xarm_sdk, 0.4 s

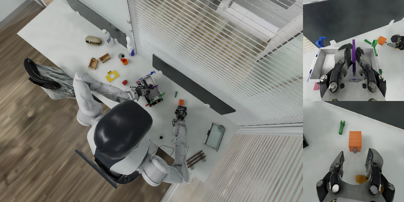R 487 -173 50, 78 43 -45, 49 -87 1, 57. L 424 120 218, 89 -37 -27, -38 -92 0, 8. Camera 139 -96 1312, 17 13 -98, 63 -77 1
right.set_servo_cartesian([487.4, -173.2, 50.0, 179.0, -63.0, 30.1])
right.set_gripper_position(405)
left.set_servo_cartesian([423.7, 120.5, 218.0, -179.7, -74.1, -22.9])
left.set_gripper_position(56)

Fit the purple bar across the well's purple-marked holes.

right.set_servo_cartesian([487.5, -173.2, 50.1, 179.0, -63.0, 30.0])
right.set_gripper_position(409)
left.set_servo_cartesian([423.6, 120.3, 204.7, -178.3, -74.4, -24.6])
left.set_gripper_position(0)
